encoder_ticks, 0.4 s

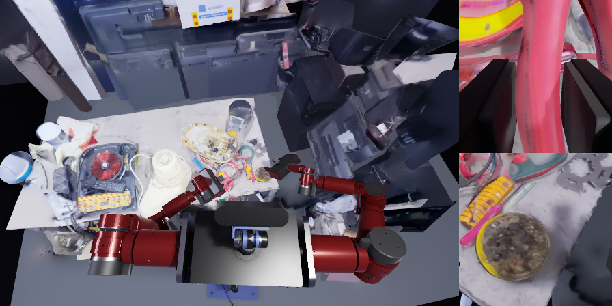R joints 157 -65 -15 89 39 -35 -133, 487 -179 153, 44 43 -79, 69 -72 0, 73. L joints -94 -101 145 -87 6 72 0, 397 105 76, 28 -33 -90, -81 -58 -4, 20. Camera -85 47 1392, 46 1 -89, 3 -100 1
3838,1313,1880,3060,2490,1650,530,73,982,904,3696,1058,2111,2869,2048,20

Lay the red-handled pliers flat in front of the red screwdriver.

3838,1313,1880,3060,2490,1650,530,72,972,965,3685,1012,2030,2871,2153,0
